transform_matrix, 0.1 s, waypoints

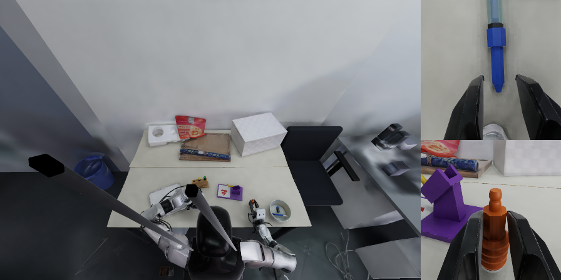R 273 -233 67, 99 15 -1, 15 -99 0, 17. L 255 100 56, -1 -39 -92, -100 -1 1, 24. Camera -77 16 1019, 66 0 -75, 1 -100 0
right matrix: 0.008 0.150 0.989 0.273 0.000 -0.989 0.150 -0.233 1.000 -0.001 -0.008 0.067; gripper: 0.017
left matrix: 0.012 -1.000 -0.008 0.255 -0.920 -0.008 -0.392 0.100 0.392 0.012 -0.920 0.056; gripper: 0.024

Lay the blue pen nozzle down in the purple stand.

right matrix: 0.000 0.141 0.990 0.273 -0.009 -0.990 0.141 -0.232 1.000 -0.009 0.001 0.067; gripper: 0.000
left matrix: 0.014 -1.000 -0.006 0.254 -0.919 -0.011 -0.394 0.085 0.394 0.011 -0.919 0.014; gripper: 0.030
